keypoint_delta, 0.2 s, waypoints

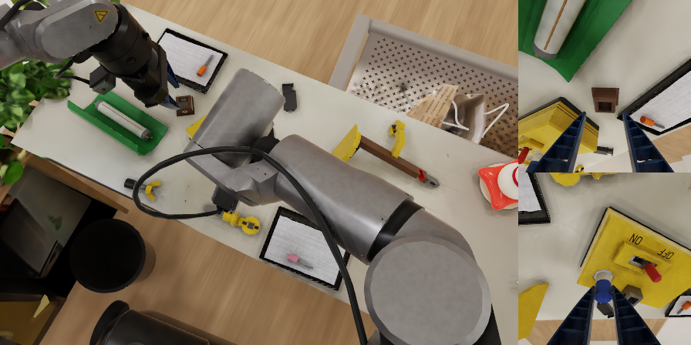R 1 675 246, 12 96 24, -91 1 41, 21. L -167 706 376, 26 96 -2, -13 5 99, 47. Camera 758, 0 96 29, 100 0 0

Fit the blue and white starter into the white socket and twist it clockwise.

R500500500481500509519500492 L500500500500500496499500505
